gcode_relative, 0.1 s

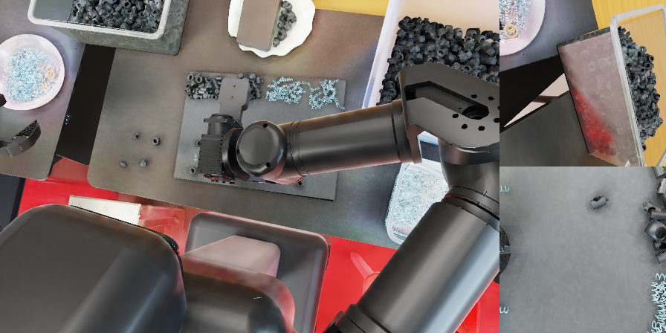R 243 -14 27, 0 0 -100, 7 -100 0, 5. L 267 438 127, 76 -32 -57, -39 -92 -1, 94. Camera 181 -170 850, 7 18 -98, 19 -97 -16

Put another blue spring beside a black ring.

T1 G91 G1 X0.6 Y-0.9 Z-0.6 A0.0 B0.0 C0.0 S0.0
